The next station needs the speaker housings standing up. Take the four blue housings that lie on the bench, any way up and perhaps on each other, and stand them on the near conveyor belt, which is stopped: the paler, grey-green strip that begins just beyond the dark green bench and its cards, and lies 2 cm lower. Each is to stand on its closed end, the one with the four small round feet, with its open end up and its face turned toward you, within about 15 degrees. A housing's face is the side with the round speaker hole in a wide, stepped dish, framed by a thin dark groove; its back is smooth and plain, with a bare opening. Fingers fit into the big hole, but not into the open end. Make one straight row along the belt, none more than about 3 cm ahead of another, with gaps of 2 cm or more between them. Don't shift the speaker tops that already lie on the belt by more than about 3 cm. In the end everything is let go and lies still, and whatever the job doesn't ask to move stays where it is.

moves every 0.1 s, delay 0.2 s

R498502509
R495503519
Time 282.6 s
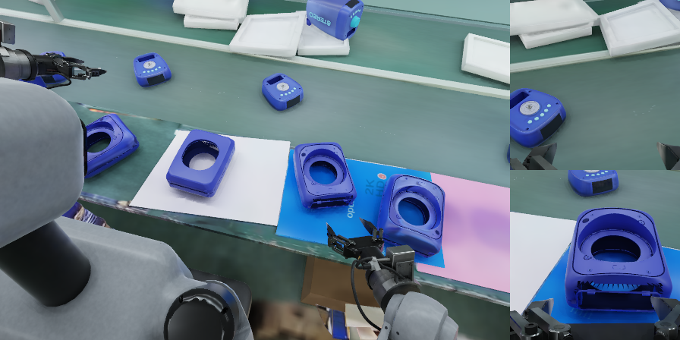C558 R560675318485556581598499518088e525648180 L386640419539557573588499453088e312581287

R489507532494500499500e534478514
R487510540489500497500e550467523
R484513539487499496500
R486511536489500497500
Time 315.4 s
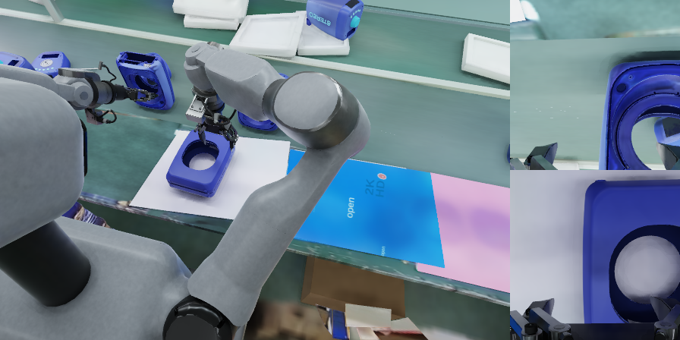C558 R475686379501600501404501528087e530579314 L406684441531565570406508533087e348571334

R500533495
R500526497e505519509
R500523499499499500468e505519509
R500522498499499500468
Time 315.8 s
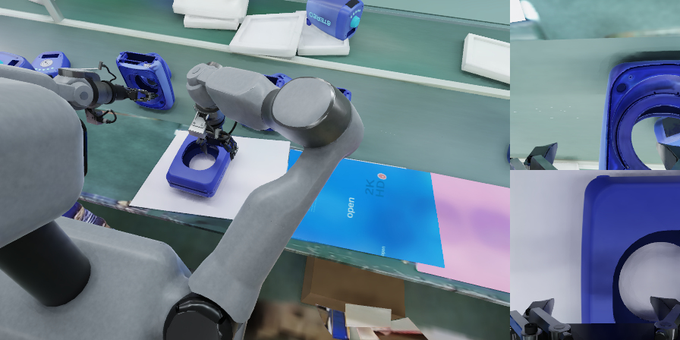C558 R475699378502600501404501528087e530585318 L406684441531565570406508533087e348571334

R500519500500500500476
R500517500500500500493
R501510499500500500460
R501504500500500499460
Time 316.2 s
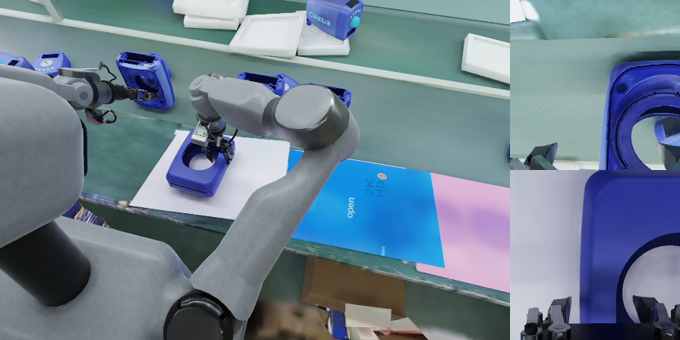C558 R474705377501600500404501527055e531589320 L406684441531565570406508533087e348571334

R500500500500500499460
R501500500500500500466
R501501500500500500466
R501501500500500500466
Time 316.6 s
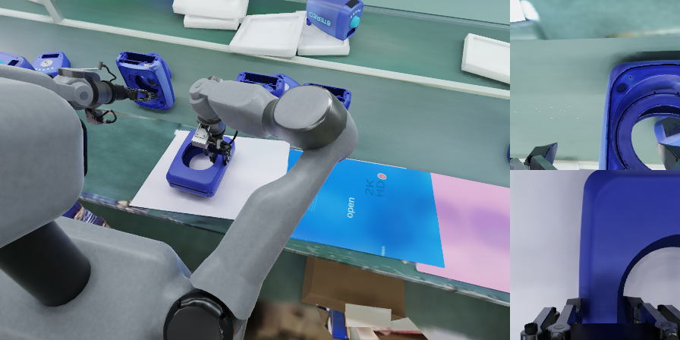C558 R474707377501600500404501527034e531590320 L406684441531565570406508533087e348571334

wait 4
R501490500
R501480500
R495476507506499504490
R490477515512498509490
R488483517517496514490 L502498496500504500500
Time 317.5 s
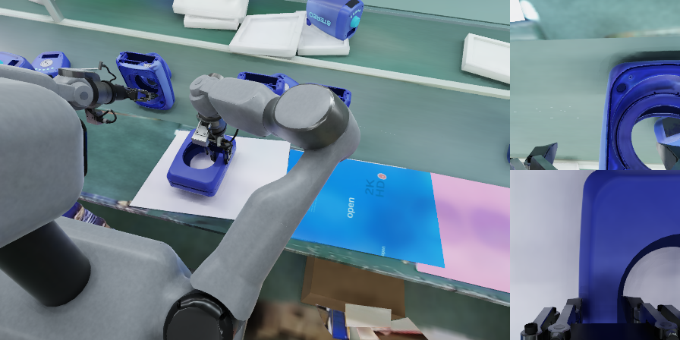C558 R475702378500600502404500526034e534589317 L406684441531565570406508533087e347571333

R487486519520495517490 L503496492500508499500
R487487516521492517490 L504494487501514498500
R487486516521490515490 L505493483502518497500
R488484515520489514490 L505491481502521497500
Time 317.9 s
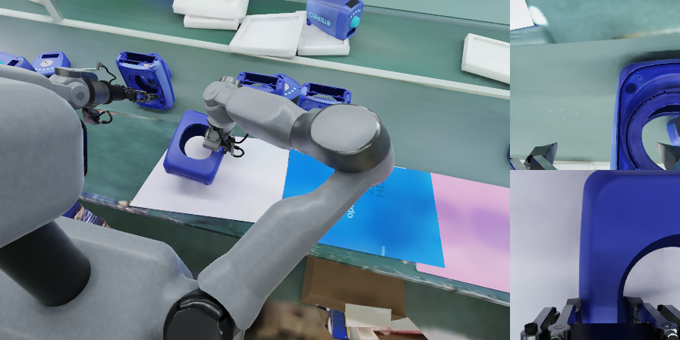C558 R471697387479593529405474515034e547593307 L409683437540564565411510545087e345571332

R490483516519489513490e528528473 L506489480502524496500
R493481515519488512490 L508487478503525495500
R494480515519486511490 L508488477503525495500
R497479513518485509490 L511488473503525495500e497507504
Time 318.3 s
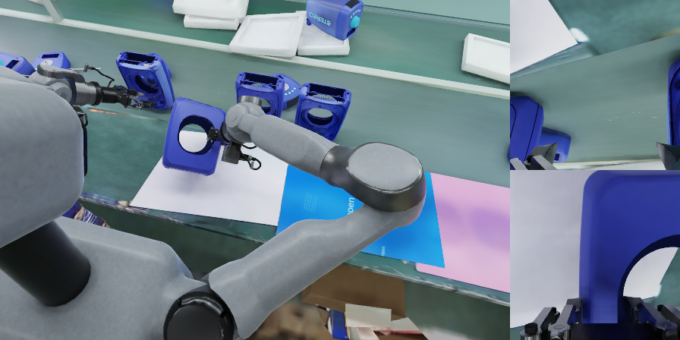C558 R468692394457577547410457488034e558602296 L414679426565559548434513574087e339574329

R501478514518486508490 L512487471503525494500e500507507
R505477514518486506490 L515488467502525494500
R506478512518485505490 L517488465502525494500
R507477510518483504490 L521486462503525492500
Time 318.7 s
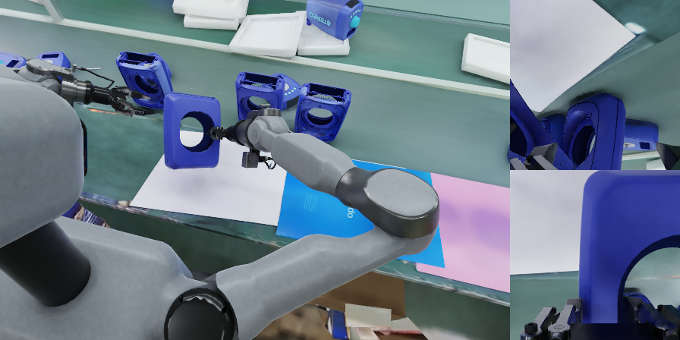C558 R467685398438558552422456456034e564609290 L420674412583552521467515593087e337577331

R509478509518482502490 L522486461502525491500
R511479509518482501490 L523488460501525491500
R511481508518482500490 L524488462502525490500
R510483506517483499490 L523490465501522490500
